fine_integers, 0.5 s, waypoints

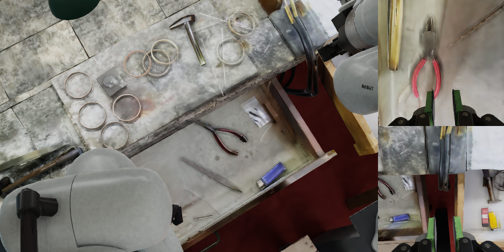R 384 -338 129, 18 0 -98, 0 -100 0, 24. L 300 182 -144, 7 0 -100, 98 19 7, 25. Camera 157 136 1275, 20 -11 -97, -49 -87 0
38366,-33808,12920,31290,5,2785,2359,29952,18173,-14399,19587,23798,681,2461

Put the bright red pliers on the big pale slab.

38380,-33818,12918,31288,9,2792,2351,29771,18378,-17311,19819,23632,669,2482
